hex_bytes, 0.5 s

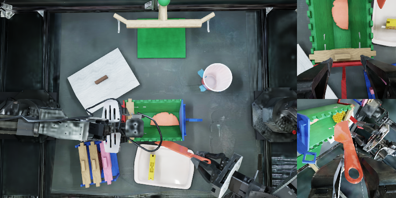R 125 676 -126, -79 50 35, -61 -69 -39, 21. L -87 756 -31, 41 91 1, 1 1 -100, 49. Camera 900, -2 100 7, 100 2 0

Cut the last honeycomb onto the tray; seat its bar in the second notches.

800800800800800800FFF80A7F080F800800800376
